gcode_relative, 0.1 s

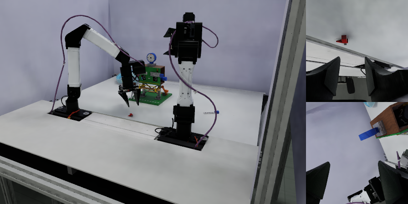R 342 -75 331, 61 69 -40, -40 -17 -90, 90. L 122 14 57, -13 -21 -97, 72 -69 6, 45. Camera -878 -591 513, 84 41 -36, 44 -90 0

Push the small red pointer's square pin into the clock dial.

T1 G91 G1 X0.0 Y0.0 Z0.0 A0.0 B0.0 C0.0 S90.2
T2 G91 G1 X-0.2 Y-0.3 Z-0.2 A-0.1 B0.2 C-0.1 S44.3
